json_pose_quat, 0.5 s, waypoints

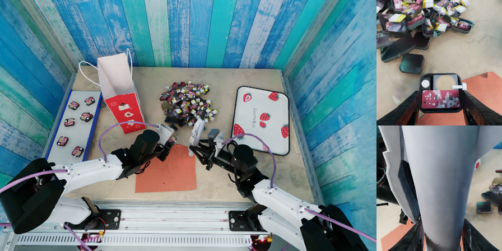R 237 -70 169, 50 85 -13, 81 -52 -27, 32. L 292 33 79, 63 -48 -61, -62 -79 -1, 40. Camera -45 -38 839, 47 -1 -88, 1 -100 2
{"right": {"position": [0.237, -0.070, 0.169], "rotation": [0.401, -0.698, -0.281, -0.522], "gripper": 0.032}, "left": {"position": [0.292, 0.033, 0.079], "rotation": [0.139, 0.848, -0.294, 0.419], "gripper": 0.040}}

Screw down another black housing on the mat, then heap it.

{"right": {"position": [0.229, -0.076, 0.189], "rotation": [0.407, -0.677, -0.299, -0.535], "gripper": 0.000}, "left": {"position": [0.386, 0.023, 0.128], "rotation": [0.078, 0.869, -0.169, 0.459], "gripper": 0.039}}
